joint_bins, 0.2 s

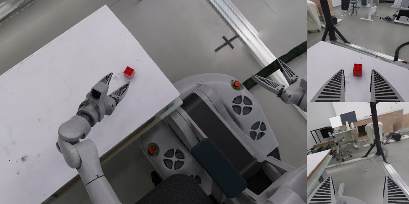R joints -168 -27 20 -167 43 -6 -22, 354 -255 78, 94 3 -33, -5 -97 -23, 119. L joints 16 66 65 -76 -50 21 -63, 650 212 102, 34 -74 -57, -91 -42 0, 63. Camera 236 379 1390, 20 -16 -97, -61 -79 0

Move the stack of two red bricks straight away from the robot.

done
